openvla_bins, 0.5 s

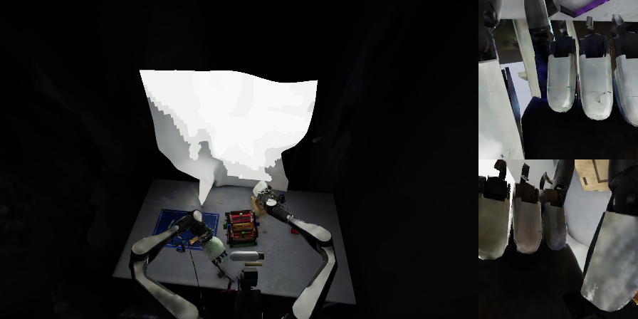R 166 229 1282, -1 64 76, 40 70 -59, 40, tips 43 105 70, 46 38 77, 26 76 6, 41 75 -7, 54 72 -21. L -143 484 1093, -43 80 42, 72 58 -37, 24, tips 45 -96 67, 45 -45 69, 25 -71 7, 30 -78 -18, 50 -69 -22. Camera 1209, 1 -64 -77

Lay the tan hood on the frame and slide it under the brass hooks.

131 142 145 128 128 130 83 128 126 128 128 130 128 128 128 128 128 128 128 128 128 128 128 128 128 128 128 128 81 128 128 128 128 128 128 128 128 128 128 128 128 128 128 128
